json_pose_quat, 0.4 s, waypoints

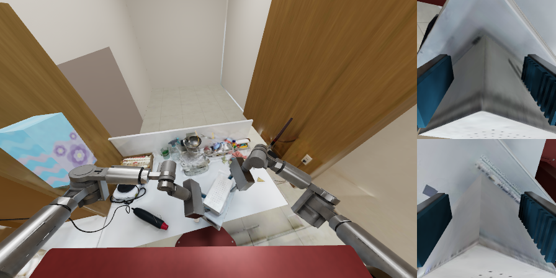R 353 -142 202, -6 28 -96, -98 -20 0, 57. L 259 0 194, 9 -46 -88, 98 20 -1, 58. Base. Camera 59 -2 854, 72 -2 -70, -1 -100 1
{"right": {"position": [0.353, -0.142, 0.202], "rotation": [0.090, -0.767, 0.626, 0.111], "gripper": 0.057}, "left": {"position": [0.259, 0.000, 0.194], "rotation": [0.187, 0.612, 0.753, -0.155], "gripper": 0.058}, "base": [0.000, 0.000, 0.000]}

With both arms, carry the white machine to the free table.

{"right": {"gripper": 0.055}, "left": {"gripper": 0.056}, "base": [-0.006, 0.005, 0.038]}
